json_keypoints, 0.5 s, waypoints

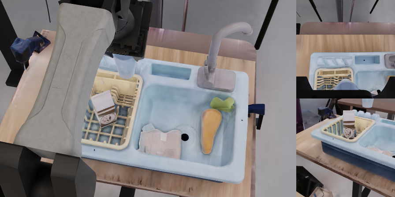R 438 -11 210, 51 -2 -86, -1 -100 2, 45. Camera 8 -143 786, 51 10 -85, 19 -98 0
{"arm": {"points": [377.2, -7.7, 313.8, 438.3, 21.9, 209.7, 437.7, -43.0, 211.1]}}

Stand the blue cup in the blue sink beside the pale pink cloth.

{"arm": {"points": [365.5, -91.5, 281.9, 425.6, -69.3, 176.3, 419.2, -126.7, 176.5]}}
